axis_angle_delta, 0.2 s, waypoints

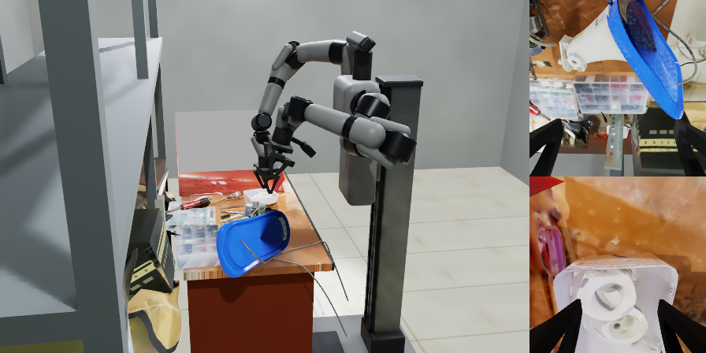R 275 -184 60, -4 1 -100, -29 96 3, 60. L 300 199 268, 30 0 -95, -5 100 -1, 89. Camera 465 1805 836, -8 -94 -34, -100 9 0

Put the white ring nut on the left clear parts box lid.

right position: 0.3 -0.6 -0.6; rotation: -0.95 -0.06 0.30 1.5; gripper: 6.1
